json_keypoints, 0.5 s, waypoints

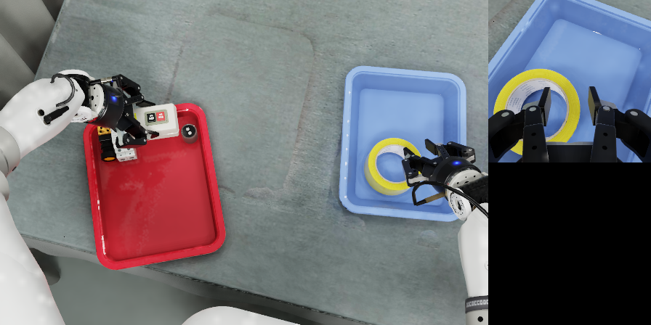R 525 -243 92, 55 38 -74, 57 -82 0, 44. L 457 281 96, 21 -50 -84, 93 38 1, 59. Camera 118 9 1237, 25 6 -97, 24 -97 0
{"right": {"points": [458.8, -289.4, 181.2, 506.9, -217.2, 92.4, 543.2, -269.4, 92.4]}, "left": {"points": [431.9, 341.2, 197.1, 493.7, 295.9, 96.7, 420.4, 266.1, 96.1]}}

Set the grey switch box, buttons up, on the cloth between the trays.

{"right": {"points": [452.1, -286.3, 187.5, 492.1, -208.5, 97.5, 538.7, -266.2, 98.9]}, "left": {"points": [438.2, 316.3, 196.3, 484.2, 266.0, 95.8, 450.6, 249.5, 95.6]}}
